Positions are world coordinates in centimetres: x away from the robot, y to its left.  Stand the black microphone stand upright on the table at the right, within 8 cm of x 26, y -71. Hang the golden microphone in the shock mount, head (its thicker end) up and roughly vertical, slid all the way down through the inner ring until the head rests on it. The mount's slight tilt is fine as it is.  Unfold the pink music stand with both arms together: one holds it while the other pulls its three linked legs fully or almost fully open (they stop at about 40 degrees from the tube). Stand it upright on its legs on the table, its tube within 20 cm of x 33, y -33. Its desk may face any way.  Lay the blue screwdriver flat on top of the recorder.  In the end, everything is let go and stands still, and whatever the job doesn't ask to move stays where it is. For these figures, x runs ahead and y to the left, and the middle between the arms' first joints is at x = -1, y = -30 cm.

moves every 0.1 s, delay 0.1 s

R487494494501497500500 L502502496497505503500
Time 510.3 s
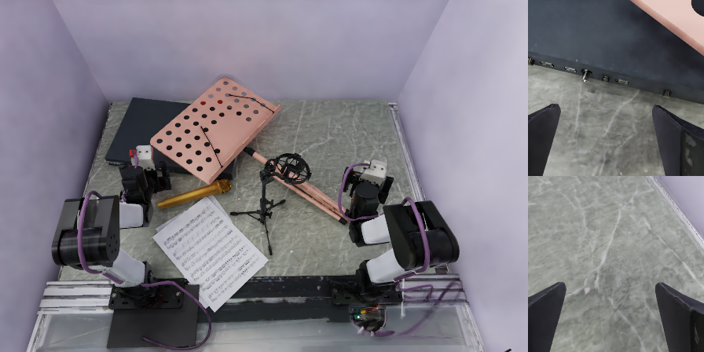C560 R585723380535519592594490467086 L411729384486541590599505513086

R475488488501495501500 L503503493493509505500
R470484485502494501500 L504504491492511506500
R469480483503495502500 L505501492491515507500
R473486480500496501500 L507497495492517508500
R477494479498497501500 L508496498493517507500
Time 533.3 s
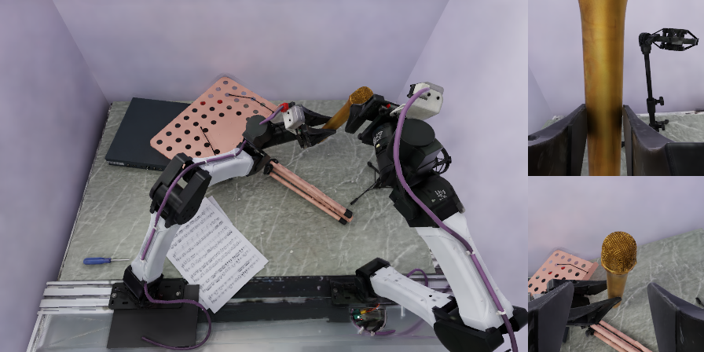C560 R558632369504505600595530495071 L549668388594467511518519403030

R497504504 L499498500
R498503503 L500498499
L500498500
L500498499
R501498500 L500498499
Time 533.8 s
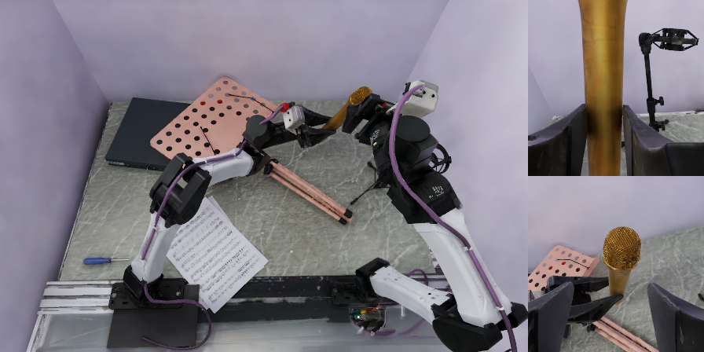C560 R557633370503507600595530495071 L549668388594467511518519403030

R502498500 L500498499
R502498500 L499498500
R501498500 L500498500
R501498500 L500498499
R501498499 L500498499
L499498500
L499498500
L500498499
R503505509501500502500 L500498499
R505512519500500504500 L499498500
R505516528500500505500
R500520533499498504500
R494519529499496503500 L500498499
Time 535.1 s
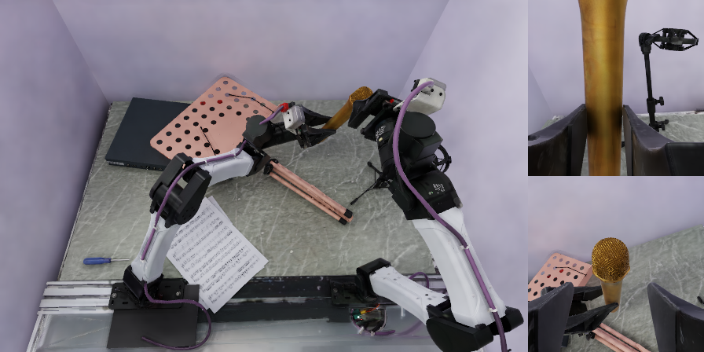C560 R561634375506507600594534492071 L549668388594467511518519403030

R493514526500496502500
R494509521501497501500
R496506519
R497504517
R498504516
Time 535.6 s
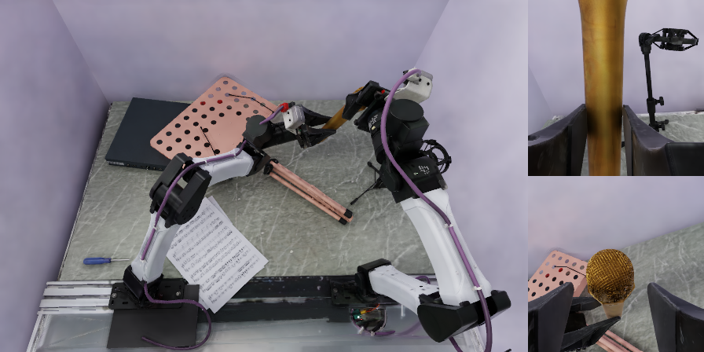C560 R559639383503510599594534494071 L549668388594467511518519403030

R498503512 L499498500
R499501511
R499500511
R500499512
R500499510
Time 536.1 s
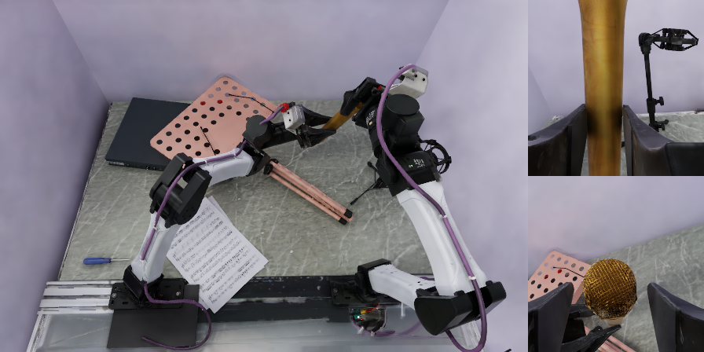C560 R559640387503511599594534494071 L549668388594467511518519403030

R500497507
R499495504503499501500
R500495503503499501460
R500495502503500500460
R500495502503500500460
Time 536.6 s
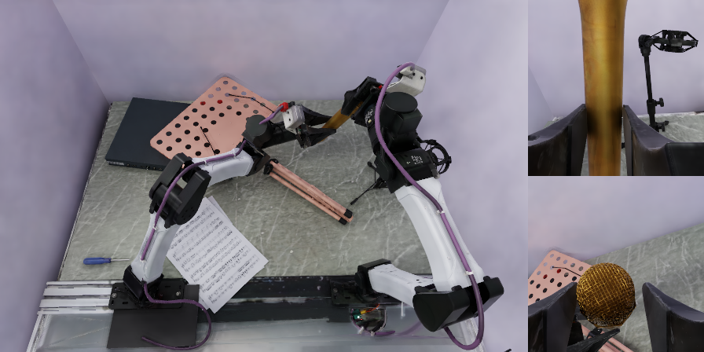C560 R558641388502512599594534494047 L549667388594467511518520404030

R500495502503500500460
R500495502503500500460
R500495502503500500460
R500495502503500500490
R500495502503500500490
R500495502503500500490
R500495502503500500490
R500496502
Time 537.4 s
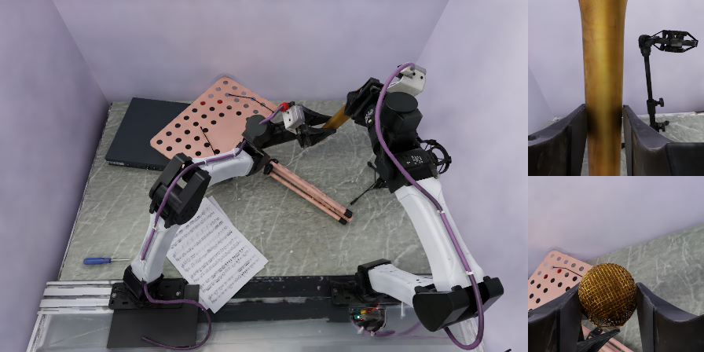C560 R558641388502511599594534494047 L549667388594467511518520404030

R500496502
R501496502
R501496502
R501496502
R500496502
R501496502 L501502500
R501497502 L501502500
R501497502 L501502500
R501497502 L501502500
R501497502 L501502500
R501497502 L501502500
R501497502 L501502500
R501497501 L501502499
R501498501 L501503499
L501503499
L500504499
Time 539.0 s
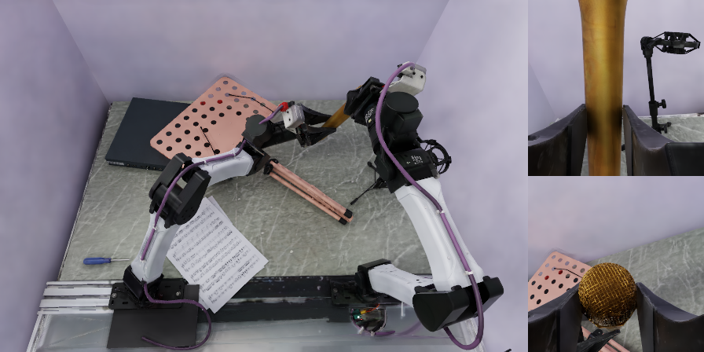C560 R558640388501510599594534496047 L549666388593466511519520404030

L501503499
L501503499
L501503499
L501503499
L501503499499501501529
L500503499499501501529
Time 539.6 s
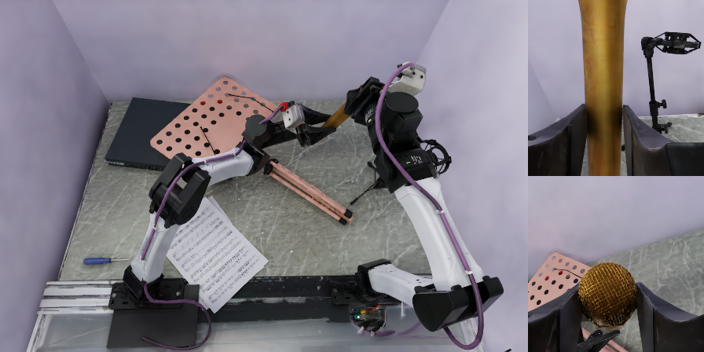C560 R558640388501510600594534496047 L549666388593466512519520404031

L501503499499501501527
R500505499 L501503500
R499509498496500500490 L500503500
R499510498496500500490 L500503500
R499510498496500500490 L500503500
R502509498496500499490 L486508499
R505507498496500499490 L473514498
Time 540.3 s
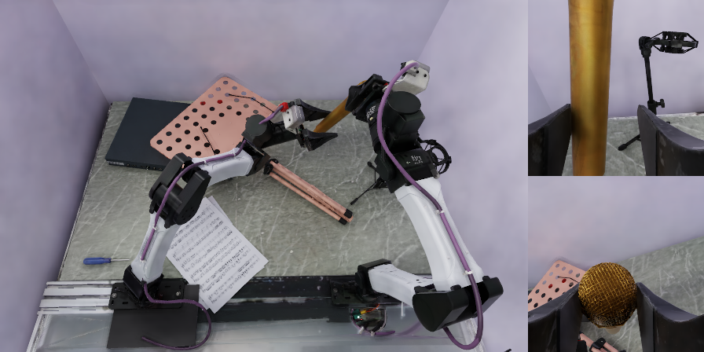C560 R559637389502505600593536496047 L549666388594467510518521404058

R507507498496500499490 L466516496498499500500
R515499495495502499490 L459517497494495500500
R520491492494504499490 L456514496491491500500
R514490491494502499490 L467507496493492499500
R517482487494504500490 L468502499492488499500
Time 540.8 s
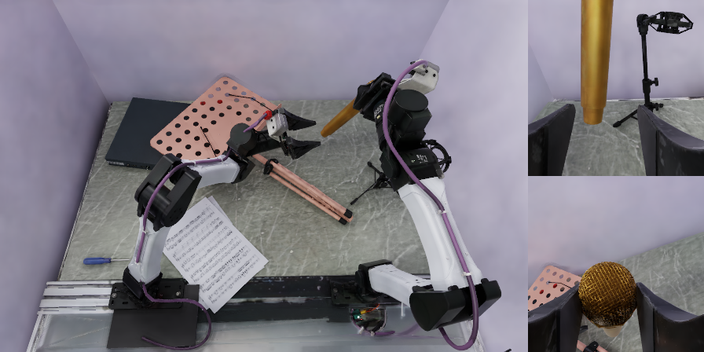C560 R566634389509506599593535489047 L536674384594471517521514403058

R519483484493505500490 L468503502490485498500
R520488485491506500490 L468513503487484500500
R524486482491508500490 L465515505486482500500
R525487481490509500490 L463517507484481501500
R523492482489508500490 L466521507484482502500
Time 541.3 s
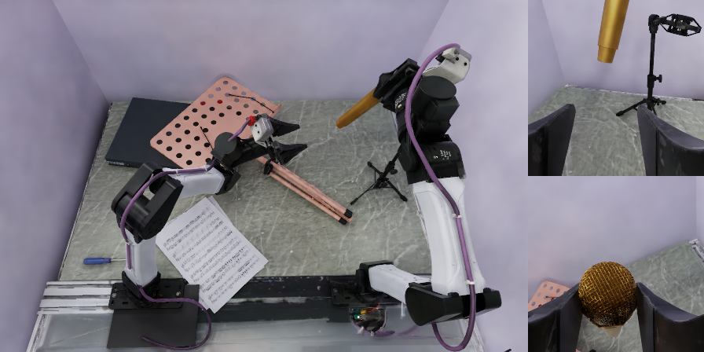C560 R575623385518506598591536481047 L526673381590472533536506407058

R526491480489509500490 L463522506483482502500
R527492477489510501490 L462523505483481502500
R524495479489509501490 L464526504483483502500
R525494476489510501490 L462526504483482502500
R527495475489511501490 L460527503482481502500
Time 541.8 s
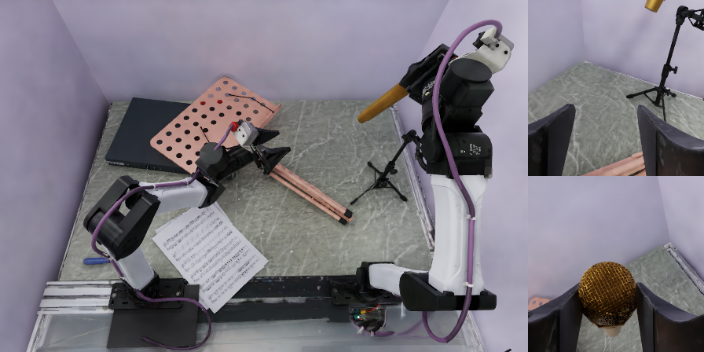C560 R586614380531509595587537468047 L514675380583479552552494415058

R525497477489510501490 L464529503483482503500
R527498475490511501490 L461529501482481503500
R527499473490511501490 L460530501482480502500
R524501475490510501490 L463533500482482503500
R526500473491511501490 L461534499482482503495
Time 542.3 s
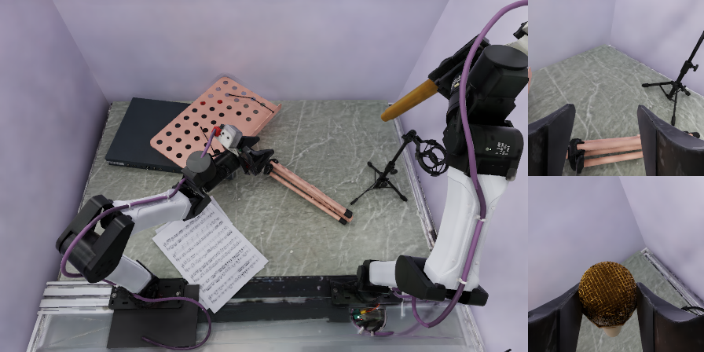C560 R598605373546510588581537454047 L500678377571488569567482428058

R528503471491512502490 L459535498481481503495
R525506474491511502490 L462536498482483503500
R527508472492511502490 L459537497482481503500
R527510472492511502490 L457538497481480503500
R524512474492510502490 L460540496482482504500
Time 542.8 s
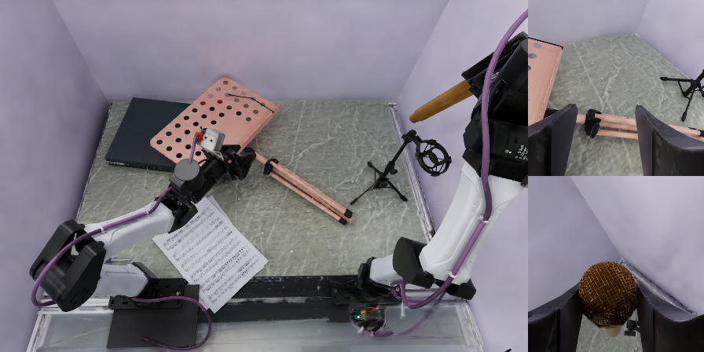C560 R611601364561512578571536439047 L488681374557499582579473445054

R524514476492509502490 L457540494481481504500
R524519478491509503490 L455541493481480503500
R521520481491508503490 L460541494482482504500
R521528485489508504490 L458542493481481504494
R521537489487507505490 L456543492481480504494
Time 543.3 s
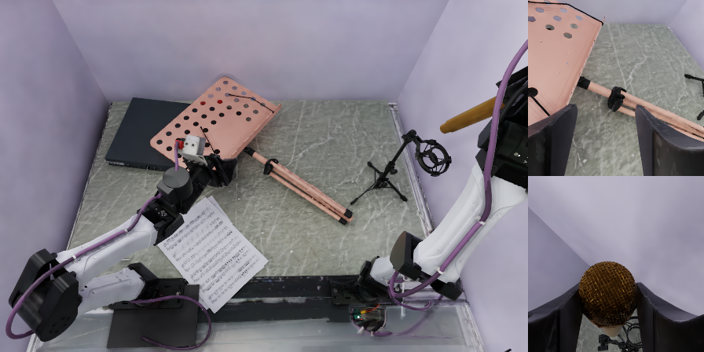C560 R624602355574513565558536427047 L475684370541510591587467464053

R519537490487506505490 L460543492482482504500
R510524493491503503490 L457544489482480504500
R499510496495499501490 L455544487481479504500
R494504497497497500490 L459543488482481504500
R493504497497497500490 L456543487481480504500
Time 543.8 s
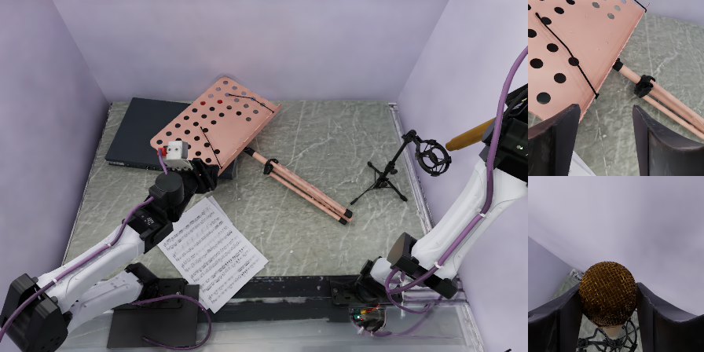C560 R630610353579522558550532420047 L461689365522523595592463487049

R493505497496497500490 L454544485481479505500
R494506498496497500490 L459543486482482505500
R494507498496497501490 L457540483482480505495
R494507498496497501490 L455539482482479504495
R494507498496497501490 L461537484483481504500
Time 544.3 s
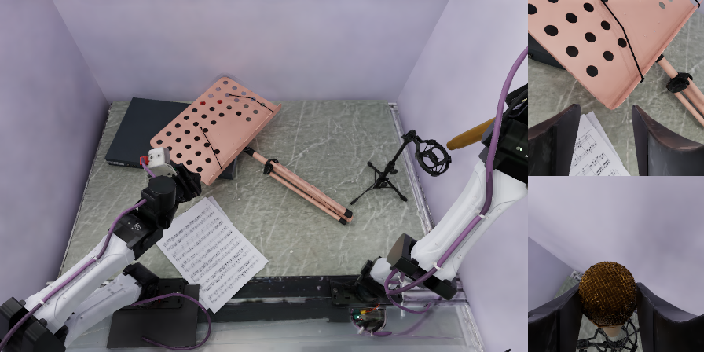C560 R630610353579521558550532420047 L448696360504537593593464511045

R494507498496497501490 L458534482483480504500
R494507498496497501490 L457532480483479504500
R494507498496497501490 L462528482485481504500
R494507498496497501490 L460524480486480504500
R494507498496497501490 L459522478485479504500
